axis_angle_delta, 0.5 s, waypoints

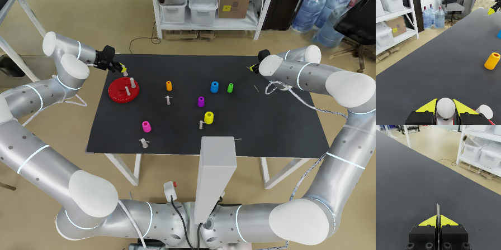R 841 -326 46, 50 50 -71, 71 -71 0, 3. L 752 401 120, 36 -58 -73, -83 -55 3, 19. Camera -85 8 969, 50 3 -87, 4 -100 -1

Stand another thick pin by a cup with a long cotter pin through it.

right position: -3.7 1.9 1.4; rotation: -0.02 0.02 1.00 7.7; gripper: 0.0
left position: -2.1 -8.0 3.6; rotation: -0.07 -0.01 -1.00 5.1; gripper: 0.0
